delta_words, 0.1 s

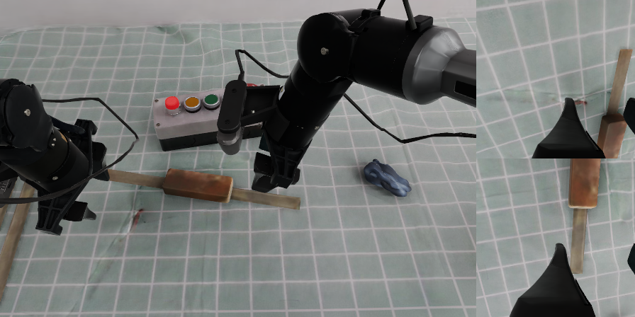R 21 421 307, -32 95 5, 18 1 98, 61. L -211 439 276, 4 98 20, 19 -21 96, 48. Camera 517, -3 80 60, 100 3 0

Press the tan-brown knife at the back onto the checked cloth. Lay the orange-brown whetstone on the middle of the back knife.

R right 0 tipaway 0 open 1 L left 2 up 10 near 1 tipaway 1 open 1
